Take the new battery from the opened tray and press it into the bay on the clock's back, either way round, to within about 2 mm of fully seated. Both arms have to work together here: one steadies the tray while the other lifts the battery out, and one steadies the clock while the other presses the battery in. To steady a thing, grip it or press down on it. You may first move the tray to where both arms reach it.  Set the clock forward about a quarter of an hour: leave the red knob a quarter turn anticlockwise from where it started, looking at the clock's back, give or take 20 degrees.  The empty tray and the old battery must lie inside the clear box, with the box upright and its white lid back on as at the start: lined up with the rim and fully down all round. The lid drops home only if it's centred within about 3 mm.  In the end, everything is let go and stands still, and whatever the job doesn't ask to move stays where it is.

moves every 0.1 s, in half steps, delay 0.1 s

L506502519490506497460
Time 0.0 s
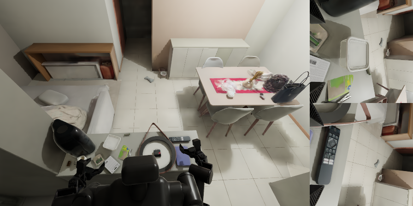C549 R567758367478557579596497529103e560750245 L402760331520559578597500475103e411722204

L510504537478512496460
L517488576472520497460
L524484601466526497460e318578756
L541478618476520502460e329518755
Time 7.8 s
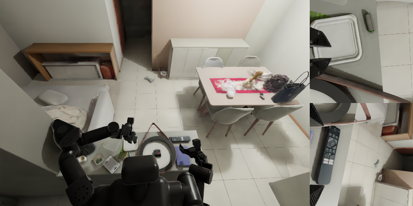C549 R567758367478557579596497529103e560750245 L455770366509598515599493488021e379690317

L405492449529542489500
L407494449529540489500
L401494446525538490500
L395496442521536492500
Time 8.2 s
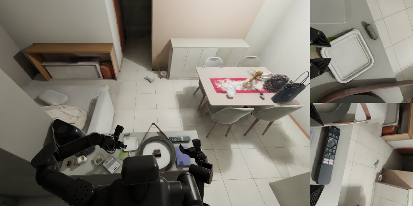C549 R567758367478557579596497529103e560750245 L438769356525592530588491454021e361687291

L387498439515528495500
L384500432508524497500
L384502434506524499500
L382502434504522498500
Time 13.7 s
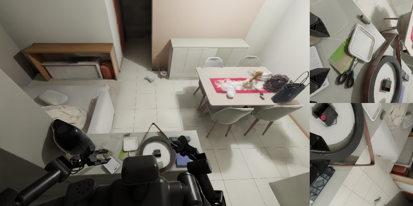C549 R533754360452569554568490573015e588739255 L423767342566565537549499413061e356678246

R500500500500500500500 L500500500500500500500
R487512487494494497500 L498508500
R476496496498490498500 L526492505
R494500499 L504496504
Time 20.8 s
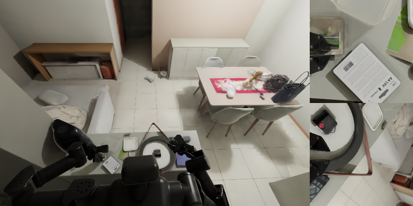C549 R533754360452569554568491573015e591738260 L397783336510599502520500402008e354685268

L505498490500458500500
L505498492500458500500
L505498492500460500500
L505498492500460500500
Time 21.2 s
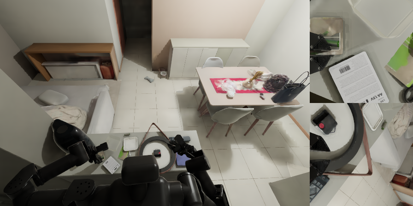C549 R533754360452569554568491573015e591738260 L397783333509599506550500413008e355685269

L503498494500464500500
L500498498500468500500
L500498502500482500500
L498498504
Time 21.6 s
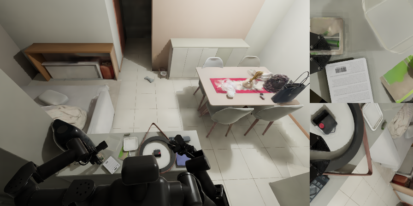C549 R533754360452569554568491573015e591738260 L398783332508599507567500426008e355685271

L498500504
hold
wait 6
L500500500500500500507
L500500500500500500507
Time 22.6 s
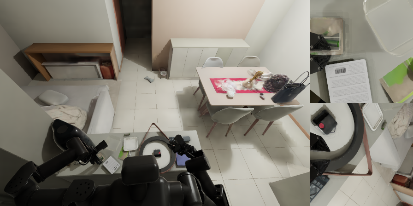C549 R533754360452569554568491573015e591738260 L397783332508599507567500426009e355685272

L500500500500500500506
hold
hold
hold
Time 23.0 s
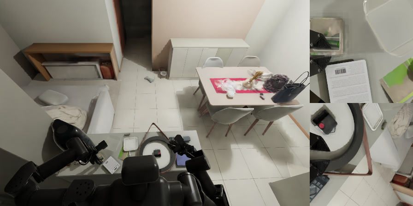C549 R533754360452569554568491573015e591738260 L397783332507599507567500426014e355684271

hold
L502480500
L500460500
L490458501511500489500
L478468496518500482500
L452480473523498474500
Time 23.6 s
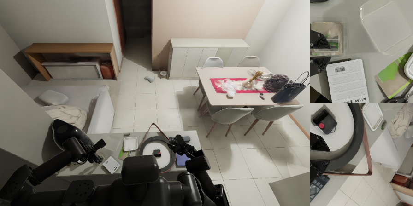C549 R533754360452569554568491573015e591738260 L396776333515598514566500425014e355680260

L447488467529498467500
L432494453527494466500
L434498457525492466500
L445500467521492474500e525476448
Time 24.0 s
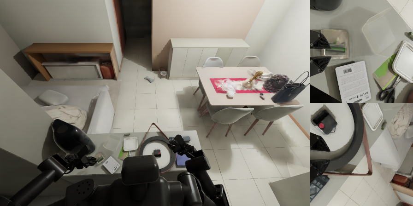C549 R533754360452569554568491573015e591738260 L388772330540585535565501424014e360672237

L456502474516494481500e512488475
L478504482505498490500
L487506489
hold
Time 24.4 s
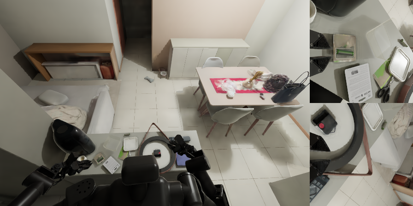C549 R533754360452569554568491573015e591738260 L383772326546579541567500426014e362670231

hold
hold
L509508513505500494540
L518514526511500489540
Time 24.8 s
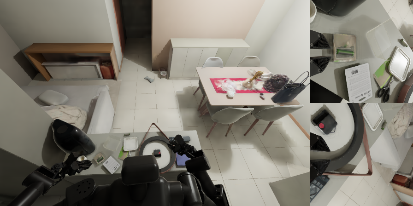C549 R533754360452569554568491573015e591738260 L383773327547578542567500426022e362671232

L527522535513500487540
L528524539513500485540
L529526537511500485533
L525528533509500487522
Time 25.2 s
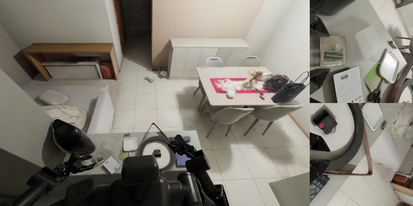C549 R533754360452569554568491573015e591738260 L389777335554568550567501426075e359676238

L520526522507500491510
L515526515
L511526509
L511524507
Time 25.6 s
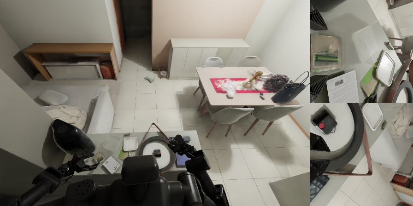C549 R533754360452569554568491573015e591738260 L392782339556565552568500426085e357680244

L506516503
Re508494499 L504506500
Re508494499
R504500502
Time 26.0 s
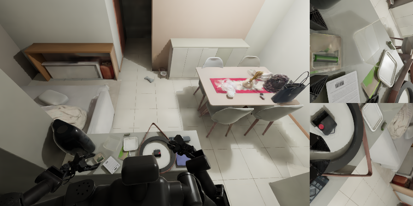C549 R533754360452569554568491573015e591737260 L392784339556565552567500426085e356681246

hold
hold
hold
hold
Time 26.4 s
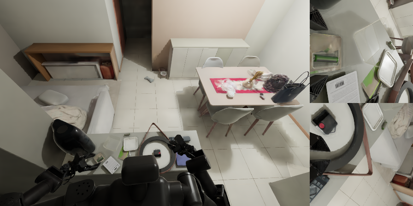C549 R533754360452569554568491573015e591737260 L392784339556565552567500426085e356681246

hold
hold
L500500500500502500475
L500500500500502500475
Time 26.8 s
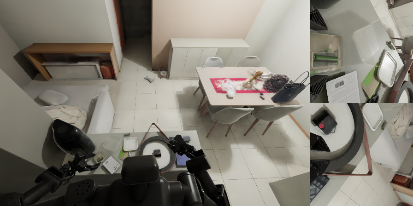C549 R533754360452569554568491573015e592737260 L393784339557564551567500426081e356681246

L498500500500500500480
L496500500500500500487
L498500500500500500487
L498500500500500500487
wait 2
L498482498
L496464498
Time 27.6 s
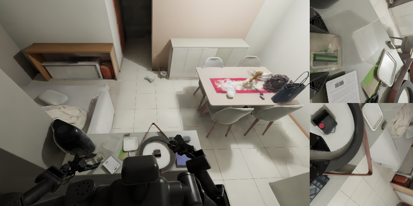C549 R533754360452569554568491573015e592737260 L392783339557565551567500426074e356681246

L498438500
L500424500
L516432504502504500490
L531446507502506500490
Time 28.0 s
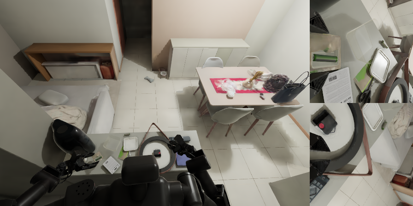C549 R533754360452569554568491573015e592737260 L393771338557565550566499425074e358677239

L559464512502510500490
L575478513502514500490e494490524
Re510492497 L599488518502518498490e486496543
Re510490497 L613496515500520498490
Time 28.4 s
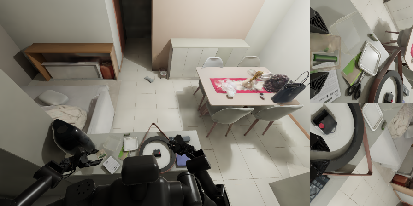C549 R532754360451569553568491573015e592736262 L406766341561564546560501420074e358676241

R478496496498488496500 L623496516500522498490
R447494489497476494500 L623492520500522500490
R405488483495460489500 L622490522500522500490
R379484480493448487500 L624486522502522498490
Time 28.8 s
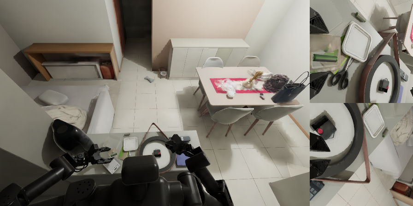C549 R523754358447573544556491583015e595732273 L429767345566566537549500413074e355680254

R371480481493442485500 L624486522502524498490
R377480484494442483500 L625488520502524498490
R381486484496442483500 L622488522502522498490
R387492487496442483500 L619488518502520498490
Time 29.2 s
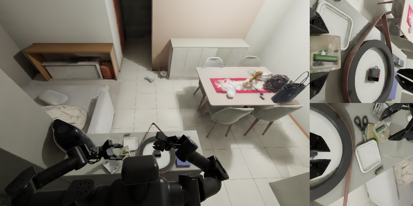C549 R498752353443580516517493598015e592723303 L452766349571565527536499407074e355687271

R391498483493444485500 L601488516502518498490
R395500488493446485500 L583490514502516498490e523542569
R415508490495460487500e431440588 L559492514502512498490e520536546
R433514491497474490500e442458559 L548498503498508498490
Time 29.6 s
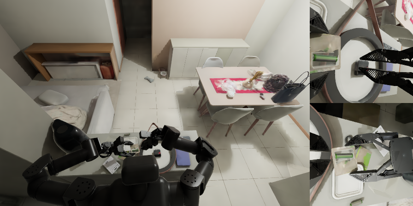C549 R477752350449586491480498598015e581712325 L468763352574564521526501403074e358693285

R455522492498488496500 L522504500
R463526490 L512496503
R481518492 L502498502
R493508491
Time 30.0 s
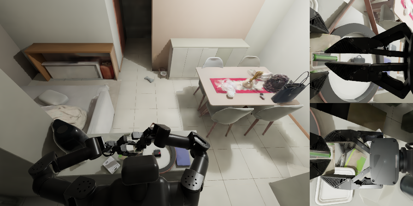C549 R469756349452587488474498597015e574710331 L471764352574565518525500403074e360696288

hold
hold
R502506498
R502510498
R504514496
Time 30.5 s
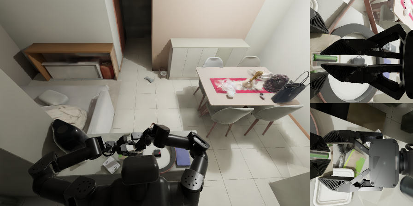C549 R469757349452587488474499597015e573710330 L471764352574565519525500403074e360696289

R504514496
R504514498
R502514498
R500512498
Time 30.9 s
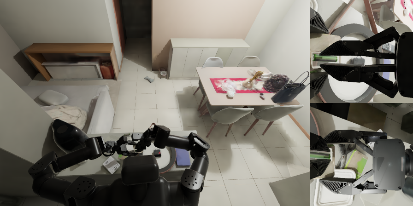C549 R470759349452587488474499597015e574711330 L471764352574565519525500403074e360696289

R500512498
R500512498
R500508498
R500508498
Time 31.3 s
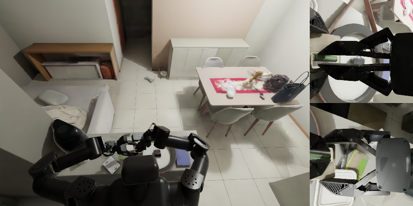C549 R470761348452587488474499597015e574712329 L471764352574565519525500403074e360696289

R500508498
R500510498
R502510498
R502510498
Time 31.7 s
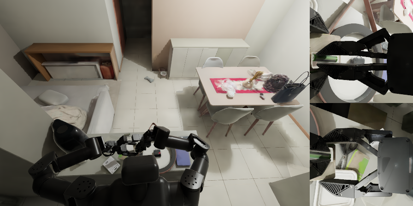C549 R470762348451587488474498597015e575712329 L471764352574565519525500403074e360696289

R502512498e504494500
R500500500500500500500
R500500500 L502496502
L502496502
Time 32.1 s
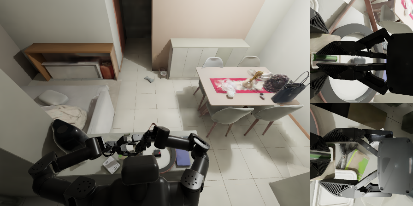C549 R469763348451587489474498596015e575712329 L471764352574565519525500403074e360696288

hold
hold
hold
hold
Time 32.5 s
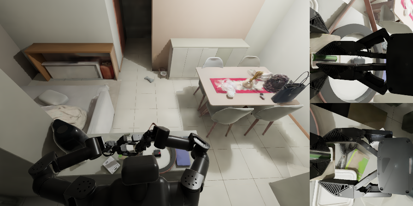C549 R469763349451587489474498596015e575712329 L471764352574565519525500403074e360696289

hold
R500502498498500500486
R500502498498500500486
R500502498500502500487
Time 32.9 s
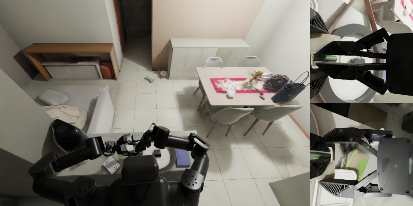C549 R469763349451587489474498596014e575711329 L471764352574565519525500403074e360696289

R502502498500502500487
R502502498498500502487
R500502498
R500504498
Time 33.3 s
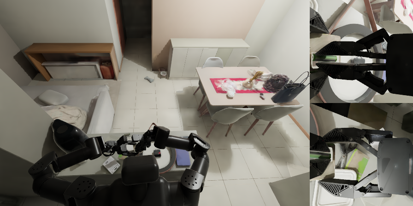C549 R469763349451586489473498596014e575711329 L471764352574565519525500403074e360696289

R500502498
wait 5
R502486498
R502468498
R514462501
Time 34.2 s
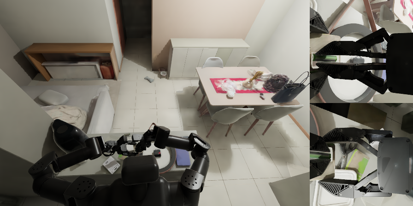C549 R470761349452587488474499597014e576710329 L472763352575564519524500403074e360696289

R524464506 L494508499
R559480514 L494508497
R591490519502504498490 L494508499
R610508505501506494490 L471500505501504510490
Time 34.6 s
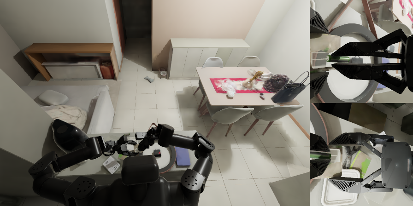C549 R481757351452587489474498597014e584707325 L472763352574564519524500403074e360695289

R612520489501508494490 L449492509500510518490
R614528481499510492490 L415476522503518530490
R615530477499510492490 L390468532504526539490
R609530476499508492490 L379474543506526543490
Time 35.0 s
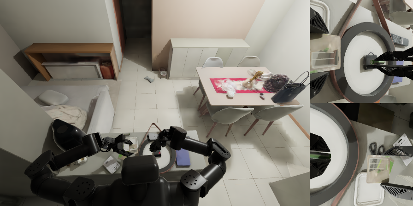C549 R501761349455589491479499598014e599702314 L459763352564576509512502401074e359692289

R605530478499510490490e558476417 L377488542506526543490
R582522482501508492490e541480434 L380500535504526545490
R560516482498506496490 L380506531502528544490e505504511
R529508491 L387506527502528542490e505508511
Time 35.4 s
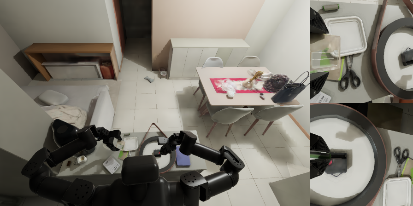C549 R521767345461592494485500599014e609697300 L429761360533595500487505401074e360688291

R508502497 L393512524500524538490
L416510518499520530490
R498496500 L436506516500514524490
R498496500 L467502509501508512490
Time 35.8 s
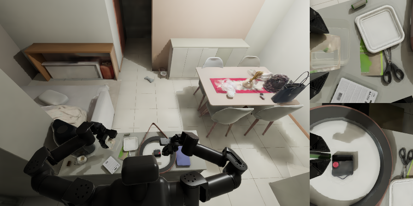C549 R522767345461592494485500599014e611696297 L411763363509600497472500404074e360688292

L492500503
hold
hold
hold
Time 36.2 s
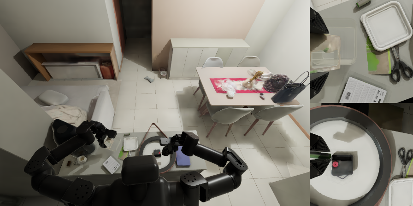C549 R522767345461592494486500599014e611696297 L410763364508600497470500405074e361689294

L515506515
L529512531
L533528529
L526542521
L514554505
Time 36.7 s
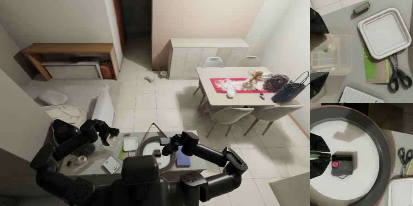C549 R522767345461592494486500599014e611696297 L415768369508600498470501404074e363690298

L506558499
L501550494
L501540494
L502522498
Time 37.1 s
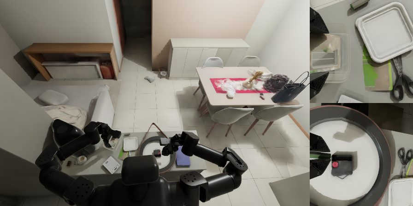C549 R522767345461592494486500599014e611696297 L415777370508600498471500404074e365693300

L502510498
hold
hold
hold
L502500500500500500514
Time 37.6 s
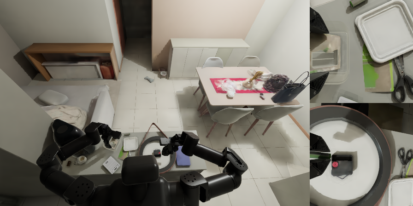C549 R522767345461592494486500599014e611696297 L415778369508600497470500404074e365694300

L500500500500500500505
hold
hold
hold
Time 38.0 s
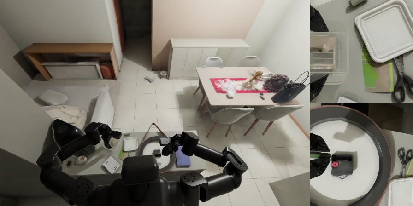C549 R522767345461592494486500599014e611696297 L415778369508600497470500404079e365694300

hold
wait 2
L500478500
L500454500
L506438503
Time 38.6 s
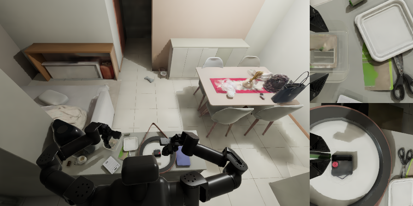C549 R522767345461592494486500599014e611696297 L415775369508600496470499405079e365693300

L510434503502500496500
L535456493501496488500
L553476489500492482500
L587492474499488474500
